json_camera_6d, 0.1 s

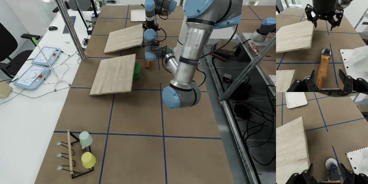R 121 -578 1345, 12 26 96, 95 24 -18, 83. L 111 -391 1221, 11 -5 99, 99 -1 -11, 74. Camera 1000, -1 -57 -82
{"right": {"position": [0.121, -0.578, 1.345], "rotation": [0.277, -0.934, 0.223, 0.953, 0.239, -0.184], "gripper": 0.083}, "left": {"position": [0.111, -0.391, 1.221], "rotation": [-0.020, -0.998, -0.051, 0.994, -0.014, -0.113], "gripper": 0.074}}

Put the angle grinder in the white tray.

{"right": {"position": [0.121, -0.555, 1.332], "rotation": [0.277, -0.934, 0.225, 0.954, 0.239, -0.181], "gripper": 0.083}, "left": {"position": [0.109, -0.381, 1.200], "rotation": [-0.069, -0.997, -0.021, 0.994, -0.066, -0.091], "gripper": 0.075}}
